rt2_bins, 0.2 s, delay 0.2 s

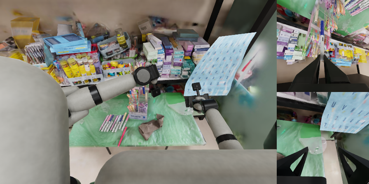R 590 -290 169, 74 -15 -65, 0 -98 22, 90. L 578 47 368, 66 28 -70, -46 88 -8, 10. Base. Camera 62 61 781, 70 2 -71, 0 -100 -2

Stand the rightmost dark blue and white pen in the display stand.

0 128 128 128 128 128 128 2 130 127 127 133 127 126 238 128 128 128
